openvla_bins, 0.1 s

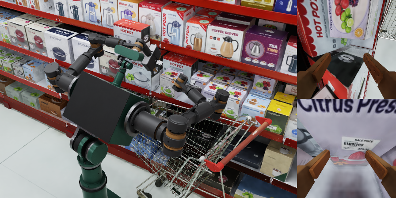R 294 -64 2106, 49 -2 87, 83 32 -46, 56. L 58 -206 2103, 38 42 82, -44 86 -24, 51. Base. Head 0 30. Camera 1237, 0 -83 -56

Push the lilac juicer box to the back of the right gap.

131 126 131 128 128 128 199 128 128 128 128 128 128 176 128 128 128 128 128
